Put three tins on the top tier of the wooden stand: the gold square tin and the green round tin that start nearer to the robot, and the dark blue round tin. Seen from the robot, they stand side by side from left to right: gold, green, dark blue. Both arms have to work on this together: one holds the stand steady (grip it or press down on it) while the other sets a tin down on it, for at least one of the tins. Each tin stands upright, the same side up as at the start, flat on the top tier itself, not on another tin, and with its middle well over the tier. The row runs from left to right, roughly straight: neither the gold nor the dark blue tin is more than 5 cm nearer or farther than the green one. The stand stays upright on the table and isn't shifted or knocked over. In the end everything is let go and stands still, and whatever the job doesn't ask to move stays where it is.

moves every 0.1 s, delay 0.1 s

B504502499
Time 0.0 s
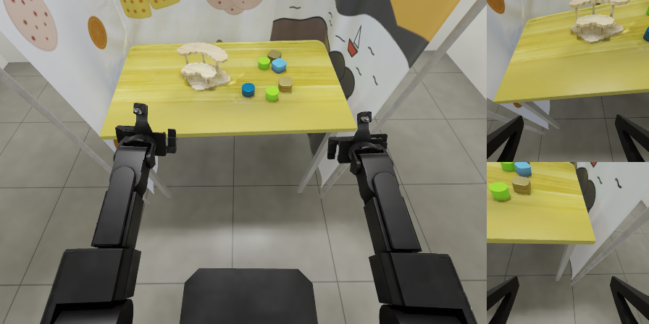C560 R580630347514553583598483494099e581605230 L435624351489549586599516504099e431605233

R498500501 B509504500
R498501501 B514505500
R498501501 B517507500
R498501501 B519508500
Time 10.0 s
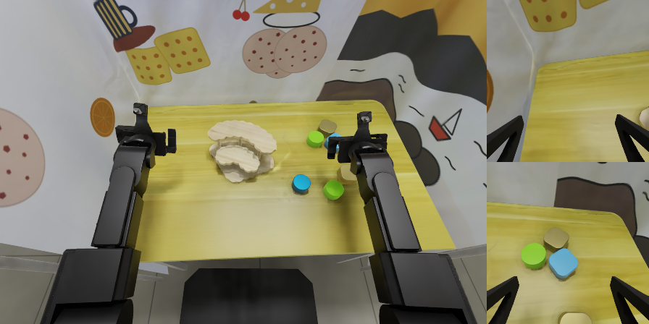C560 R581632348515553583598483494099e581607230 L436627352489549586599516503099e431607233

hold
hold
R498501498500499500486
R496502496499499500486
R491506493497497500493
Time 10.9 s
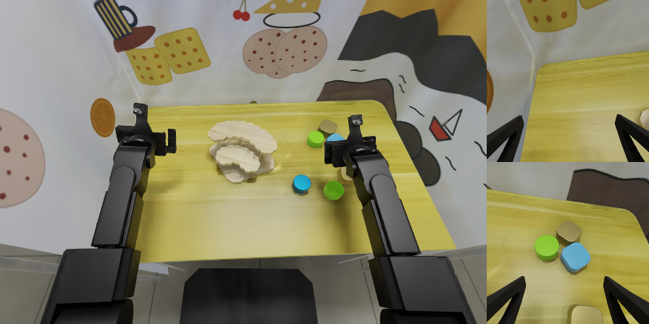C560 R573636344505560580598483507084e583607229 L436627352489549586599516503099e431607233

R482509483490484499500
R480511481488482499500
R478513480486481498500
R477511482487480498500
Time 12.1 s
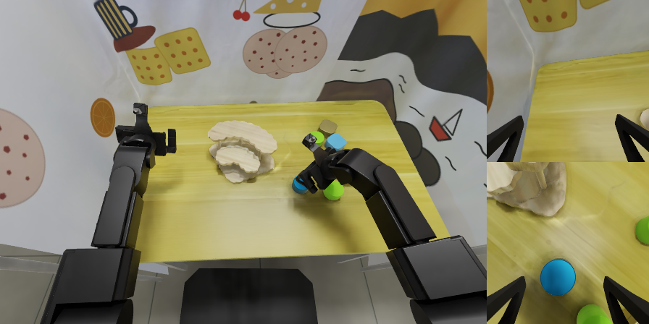C560 R549647325468588536573499568084e594602236 L436627352489549586599516503099e431607233

R493505495
R496503498
R498503498
R499503498
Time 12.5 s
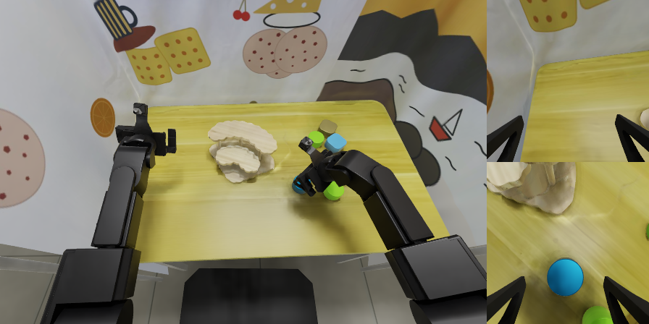C560 R547648324467588535572499569084e594602236 L436627352489549586599516503099e431607233

R499503498
R499502498
R499502498
R499502498
R499502498
R499503498
R499502499
R500502499
R500502499
R500502499
R500502499
R500502499
R500502499
hold
R500504499
R500507499
R500515498
R500521498
R500527497
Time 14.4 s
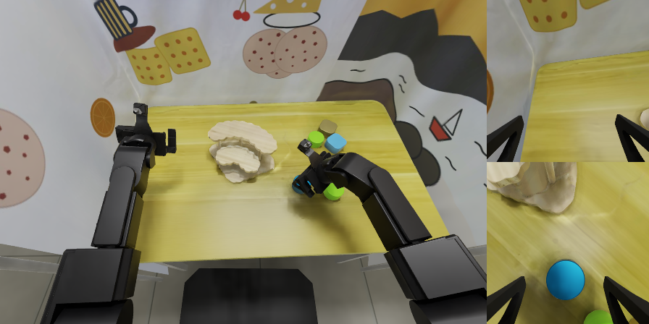C560 R547652325467588536572498570084e594602237 L436627352489549586599516503099e431607233

R499530497
R498528497
R497524497
R498514500
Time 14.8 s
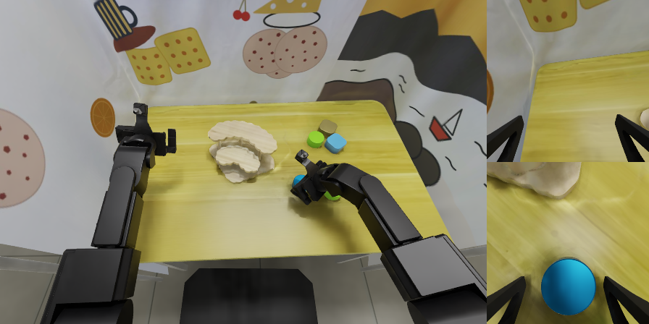C560 R548664322467588534572500570084e593602237 L436627352489549586599516503099e431607233

R498508503
R498502505
R497499504
R497498503
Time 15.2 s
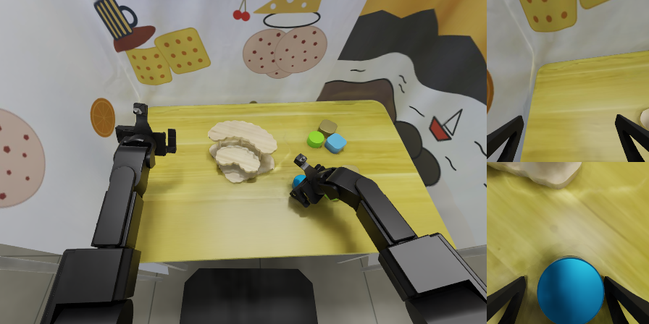C560 R548665322468588534572500570084e593602238 L436627352489549586599516503099e431607233

R497498504
R497498503
R497498503
R497498503
R497498503
R497498503
R498498503
R499498503
R499499502
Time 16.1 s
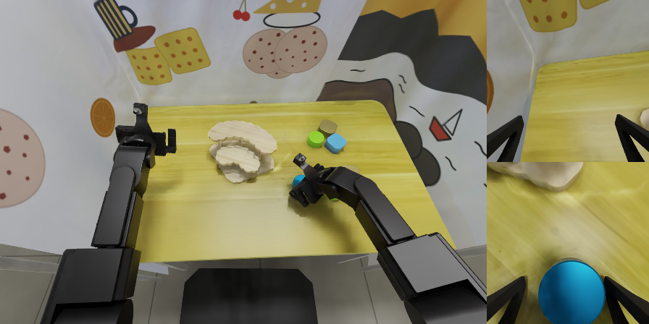C560 R547665323467588534572500570084e592602238 L436627352489549586599516503099e431607233

hold
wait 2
R500500500499500500494
R500500500499500500494
R500500501500500500488
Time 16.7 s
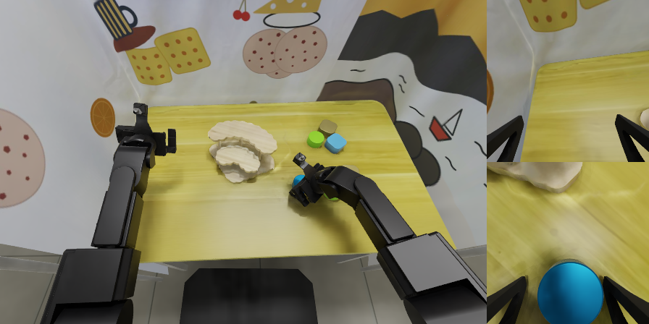C560 R547665323468588534572499570076e592602238 L436627352489549586599516503099e431607233

R499500501500500500488
R499500500500500500488
R499501499500500501488
R500501499500500500488
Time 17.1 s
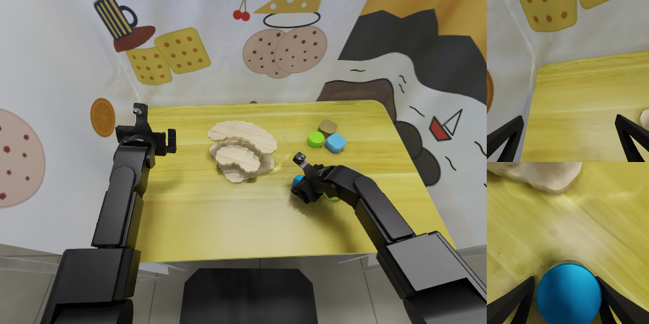C560 R547665323468588534572499570059e592602238 L436627352489549586599516503099e431607233

R501501499499500500488
R500501499499500500488
R500501500500500500494
R500501499500500501494
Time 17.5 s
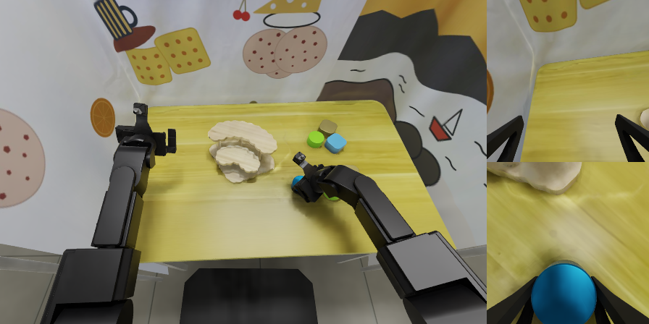C560 R547665324468588534572499570055e592602239 L436627352489549586599516503099e431607233

R500498499499500500494 L503501501500500500494
R501496499499500500504 L506501501500501500494
R501488499 L513502502499502500488
R501482499 L521502504498503499488
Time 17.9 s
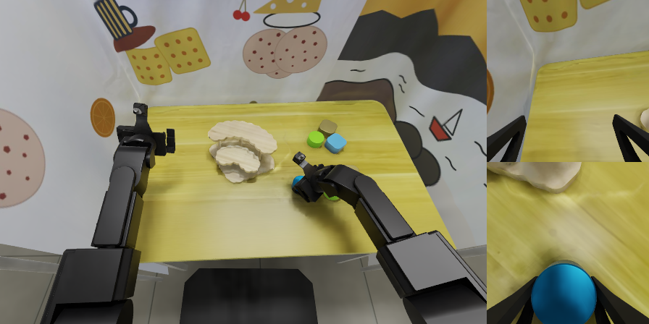C560 R547664323469589532572500570055e592602239 L436627352489549586599517503090e432607234

R501471501 L532502507496506498488
R502465501 L537499510496508498488
R498458503 L541497513496510497488
R496454505 L545500512494512497488
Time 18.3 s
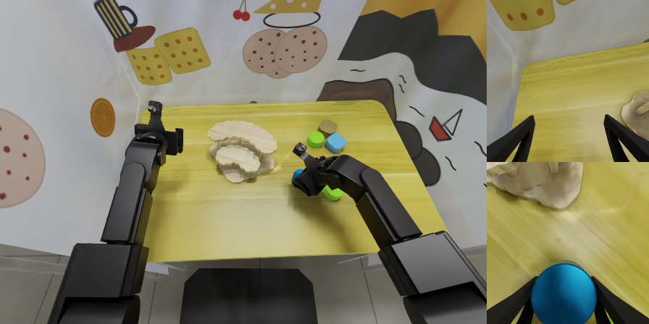C560 R545651324468589532571501570055e592602239 L448627353499555583599514492069e434607238

R485451515 L550503513491515496488
R476450525503500501500 L553504514490516495488
R462455537504500503500 L549504515492515496488
R456465539503500503500 L548506512492513496488
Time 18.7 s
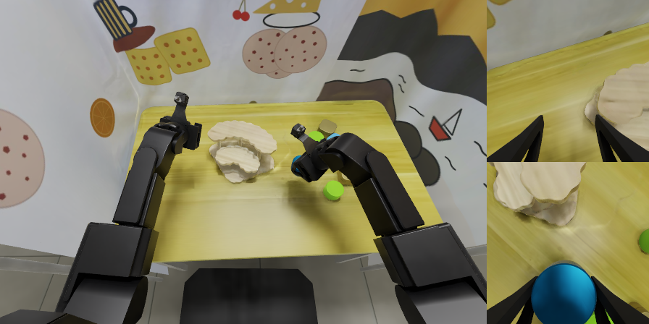C560 R536632334469589534572499569055e585602248 L469629358520566573595506468048e437606247

R459484532 L541511509493510498488
R465496528 L538511508494509498488
R473504523e484492529 L530513506495507498488
R476505521e487491526 L523513506497504499488
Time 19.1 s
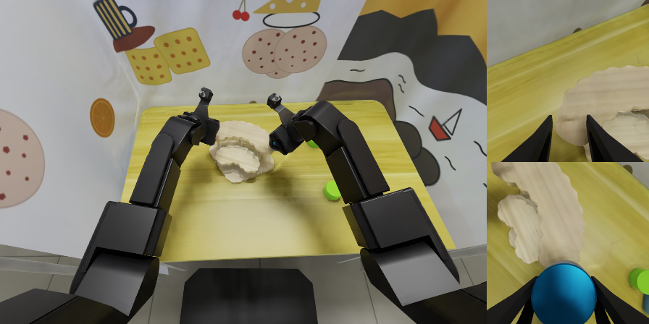C560 R523628345467588535572499569055e577600260 L481632359529570565591502459031e440604254

R483506516 L514513503498502499488
R486506512 L509511502499502499488
R490507507 L503510500499501500488
R494506504 L501511498499501501490
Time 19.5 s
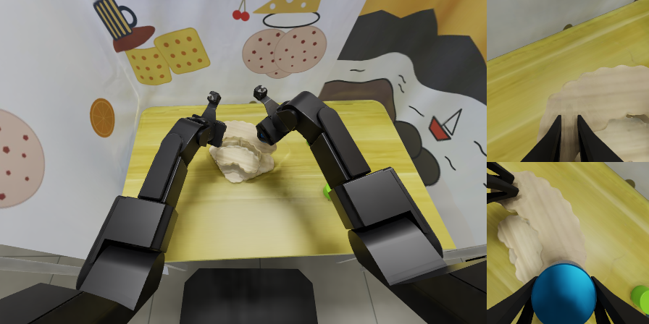C560 R517629351467588534572500570055e573598267 L484637359531571564590499457012e442604256

R498504502 L500512497500501501493
R501503501 L499515495499501501495
R501502500 L498518492
L496522490
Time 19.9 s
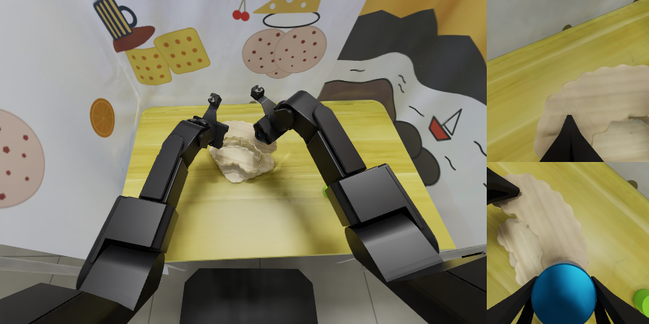C560 R517630351468588534572500570055e572597268 L485637360532568566590500456000e441604255

L495527487497500502500
L494531484496500502500
L494530484495500502500
L494530483493500502500
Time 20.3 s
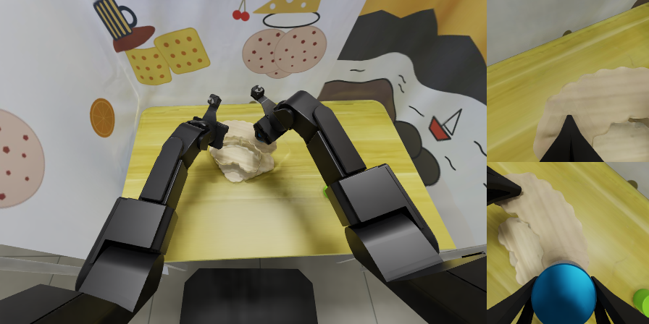C560 R517630351468588534572500570055e572597268 L485637361533565568590500456000e441604255

L494530483493500503500
L494530484493500503500
L495530483493500503500
L495530483493500503500
L495530483493500503500
L495530483493500502500
R500504502 L495530483493500502500
R500507504 L494530483493500503500
R500509504 L494530483493500503500
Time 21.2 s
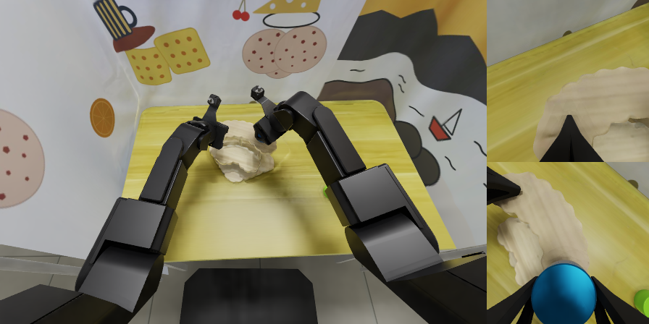C560 R517631352468588534572500569055e572597268 L485637361533565568590500456000e441604255

R500509502 L494530483493500502500
R500508500 L494530483493500503500
R499508500 L494530483493500503500
R500509499 L494530483493500503500
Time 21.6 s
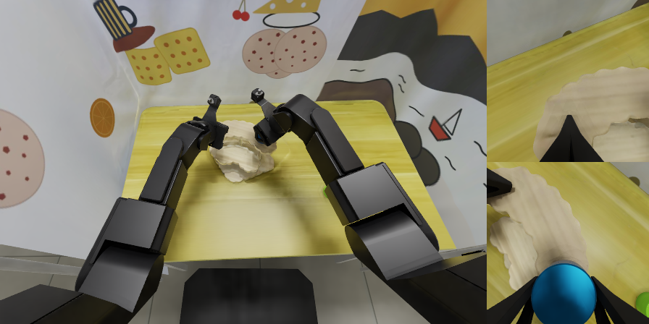C560 R517634353468588534572500569055e572597268 L485637361533565568590500456000e441604255

R500507499 L495530483493500502500
R499506499 L494530483493500502500
R499506499 L494530483493500503500
R499504499 L494530484493500503500
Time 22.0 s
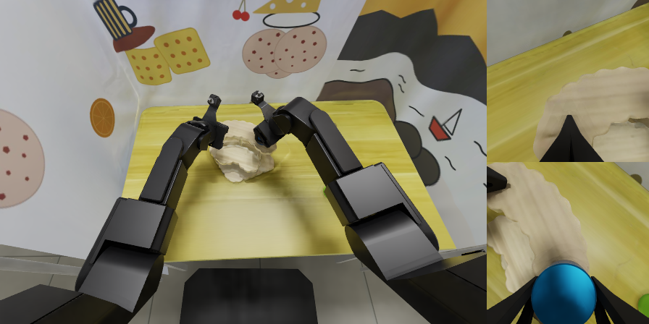C560 R517636353468588534572500569055e572597269 L485637361533565568590500456000e441604255

R500503498 L494530483493500503500
R500503498 L495530483493500502500
R499503498 L495530483493500502500
R499503498 L495530483493500503500
R500503498 L494530483493500503500
R500503498 L495530484493500502500
R500503498 L494530483493500503500
R500503498 L495530483493500503500
R500503498 L494530483493500503500
R499503498 L495530483493500502500
R500503499 L495530484493500502500
R500502499 L495530483493500503500
R500503499 L494530483493500503500
R500503499 L494530483493500502500
R500503499 L494530483493500502500
R500503499 L494530484493500503500
R500503498 L494530484493500503500
R500503499 L494530483493500503500
L494530483493500502500
L495530483493500502500
R500502499 L494530484493500503500
R500502499 L494530484493500503500
R500502499500500500531 L494530483493500502500
R500501499500500500531 L494530483493500503500
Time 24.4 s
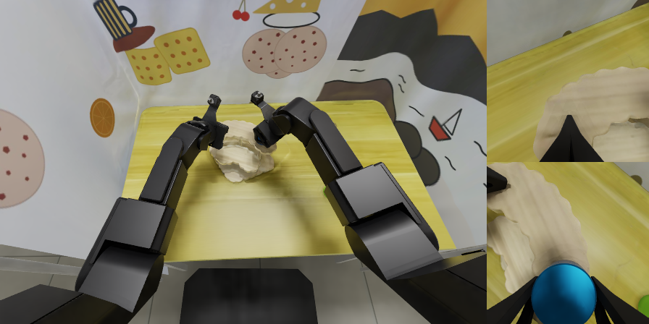C560 R517636353468588534572500569063e572597269 L485637361533565568590500456000e441604255

R500500500500500500521 L494530483493500503500
R499498501 L494530483493500502500
R499498501 L494530483493500502500
R499497500 L494530483493500503500
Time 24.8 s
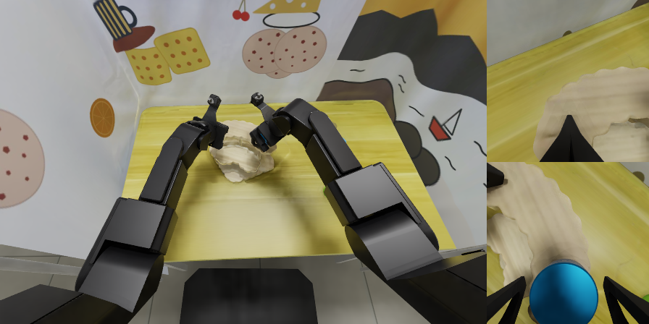C560 R517637352468589533572500569083e572597269 L485637361533565568590500456000e441604255

R499497500 L494530484493500503500
R498494501 L495525486493500503500
R498490501 L497519488493500503500
R498482502 L498511492493500502500
R497475502 L501503497495500502500
R501466502503499503500 L501501498496500501500
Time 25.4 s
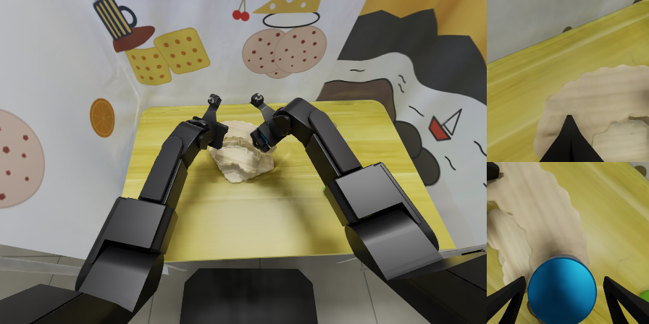C560 R517634351470590531571500570083e572597269 L484637360531570565590501456000e441604255

R506462502503498503500 L501499498
R526474498504496503500 L499494495
R543487495504493502500 L497488493
R564503492502491499505 L489485484
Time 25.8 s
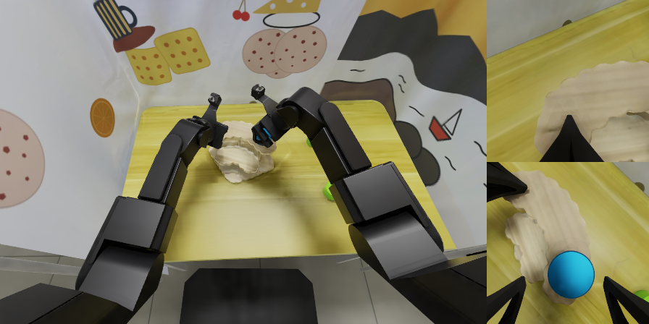C560 R522626349464589530565500576083e578595267 L484635359531571563590500456000e440605253

R565512486501488500505 L480489473501498499500
R562517484500486500500 L468492461500496500540
R562520484499485499500e551477494 L467489457500496500540
R561521485499484499500e546473499 L467483459501496500540
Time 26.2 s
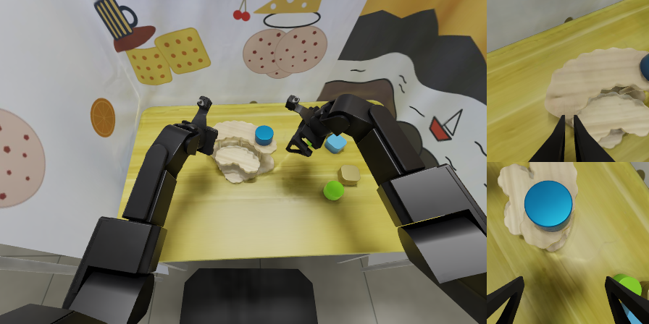C560 R544632342457587522545500589087e597589264 L476631346530571563591499458029e436606243

R561520487499483498500 L469482462501495500540
R558516492500485498500 L472484467502496501540
R556515491500487498500 L476487469501497500540
R551515490500489499500 L480491475500498500527
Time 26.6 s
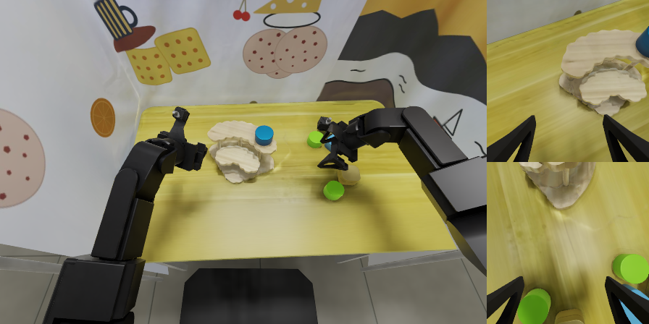C560 R565641335453588510521500598087e610579265 L466625333527571565593499463086e431607229

R547513491500490499500 L482493480501498501513
R539510493500492499500e519468513 L488496486
R534508494500494498500e516471512 L491498489
R530507494500495497500 L494500494
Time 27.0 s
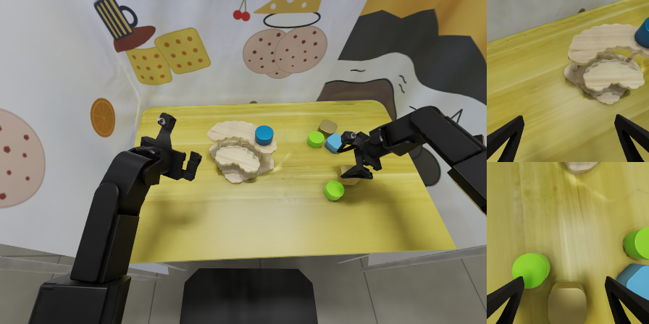C560 R579647331452587504508500600087e617570268 L462622328526570566593500464098e428607223

R524506495500497498500 L495501496
R515503499 L496503496
R510500501 L496503496
R507497503 L497503497
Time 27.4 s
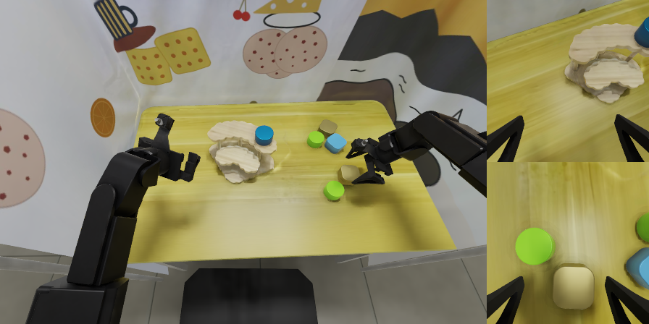C560 R585650329453588501506501600087e619566270 L461622327525570566593500464098e428606222

R505495504 L498502498
R504495504 L498502499
R503495504 L498501499
R503495504
R503495504
R503495504
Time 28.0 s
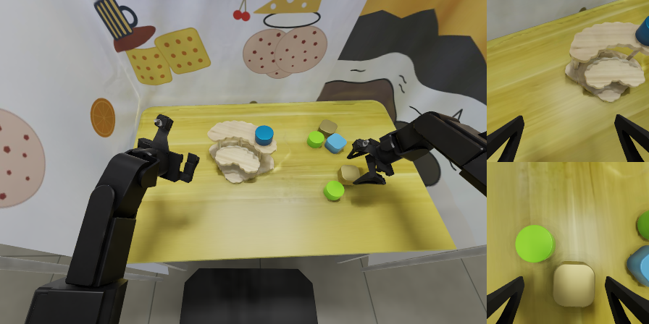C560 R586650329453588502506501600087e619565270 L461622327525570566593500464098e427606222

R502496503
R500497503
R500497503
R500497503
R500497503
R500497503
R500497503
R500498502
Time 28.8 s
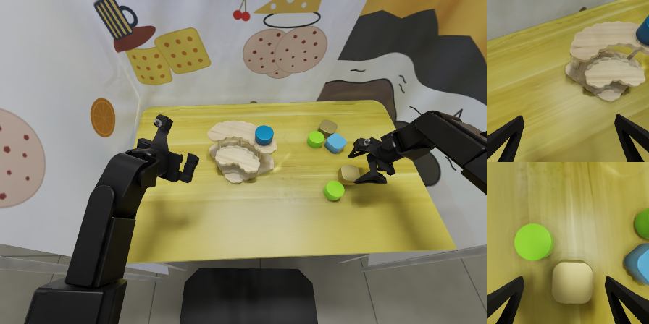C560 R586649329453588502506501600087e619565270 L460622327525571566593500464098e427606222

hold
hold
hold
hold
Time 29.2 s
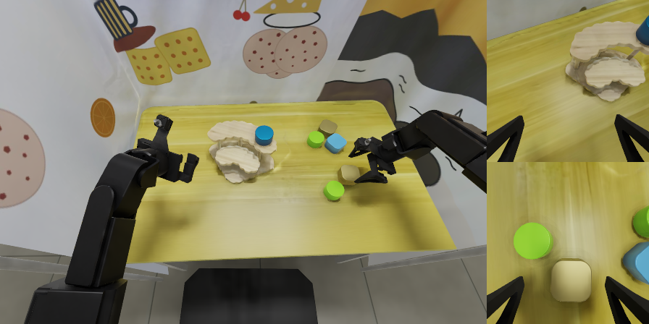C560 R587649329453588503506500600087e619565270 L460622327525571566593500464098e427606222

hold
R500503500
R501506501
R502514501
R502521502
R500528500
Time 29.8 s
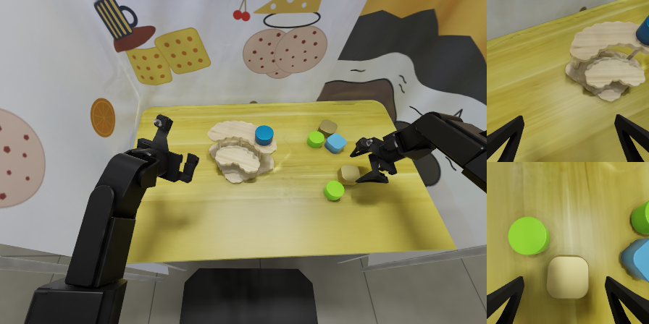C560 R590652330454589504506499600087e618565272 L460622327525571566593500464098e427606222

R495532500
R495529499
R497525498
R499517498
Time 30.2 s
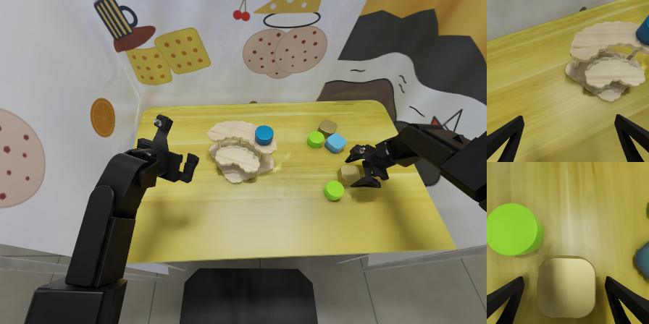C560 R589662331453588503506499600087e612567277 L460622327525571566593500464098e427606222

R498511498
R497506499
R495503500
R493502501
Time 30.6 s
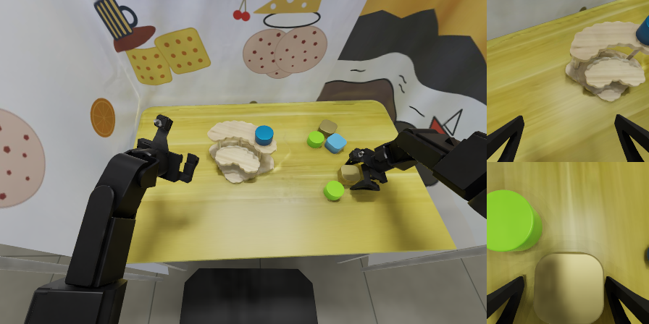C560 R590665330454589503507500600087e610568278 L460622327525571566593500464098e427606222

R493502501
R493502501
R494503500
R494503500
R494502500
R493502500
R493502500
R493502500
R493502500
R493502500
R493502500
R493502500
R494501500
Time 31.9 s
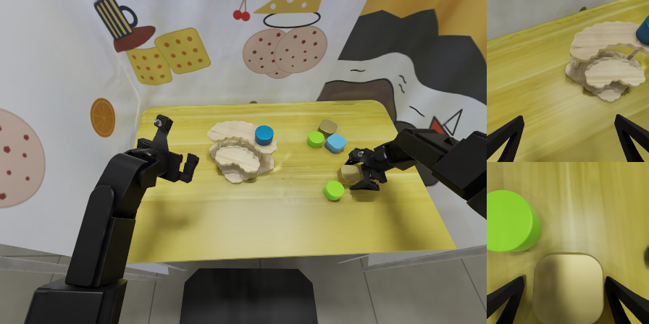C560 R589665330454588503506500600087e609568279 L460622327525571566593500464098e427606222

R496501500
R498501500
R498501500
R498501500
R498501500
R498501500
R498501500
R498501500
R498501500
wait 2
R499501500500501501494
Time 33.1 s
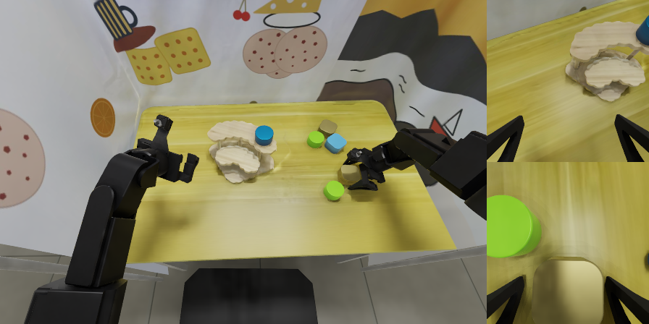C560 R589665330453588503506500600087e609568279 L460622327525571566593500464098e427606222

R499501500500501501494
R501501499500501500488
R500501499500500500488
R499500499500500500488
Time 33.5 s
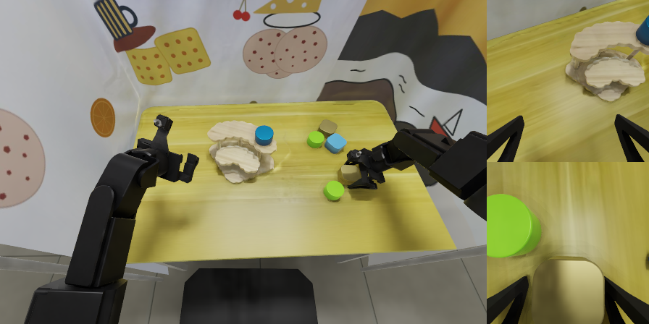C560 R589665330454589503506500600071e609568279 L460622327525571566593500464098e427606222

R500501499500500500488
R500500499500500501488
R500501499500501501488
R500500500500501500488
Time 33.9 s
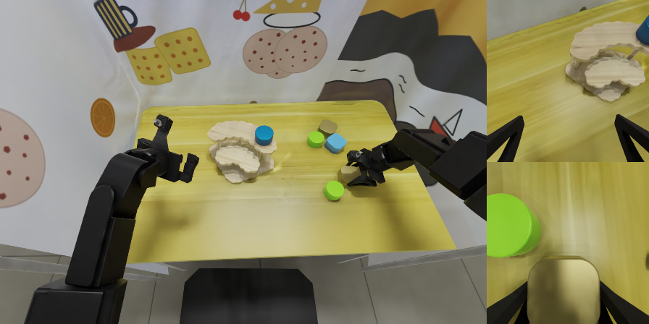C560 R589665330454589503506500600058e609568279 L460622327525571566593500464098e427606222

R500500499500500500494
R499500499500500501494
R500498499500500501494
R501495499500500500504
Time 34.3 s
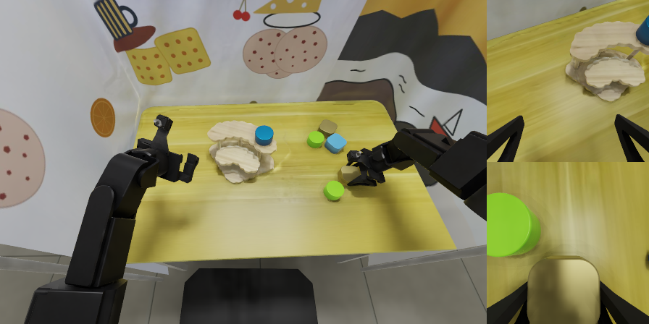C560 R589665330454589503507500600058e609568279 L460622327525571566593500464098e427606222

R500486499
R499478500
R499469502
R495467500
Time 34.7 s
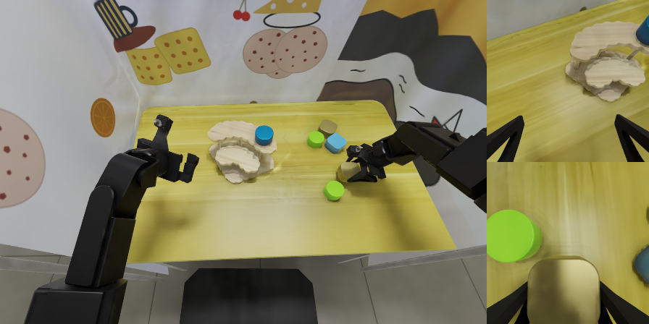C560 R588658331455589502507501600058e613567276 L460622327525571566593500464098e427606222

R475465505501501502500
R461464509502502503500
R450464513503502504500
R439465514502501504500
